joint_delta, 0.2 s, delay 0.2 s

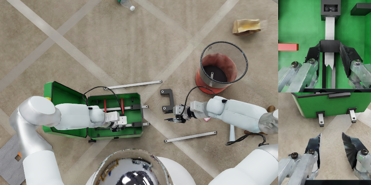R joints 6 33 -92 83 45 16 -25, 364 -177 138, 9 69 -71, 99 -15 -1, 31. L joints -14 -70 115 -75 -62 2 9, 359 48 30, -1 -41 -91, -100 3 0, 28. Camera 99 -10 1425, 30 -3 -95, -10 -99 0

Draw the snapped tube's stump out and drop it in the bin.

R474564495423472559478501 L500500500500500500500487
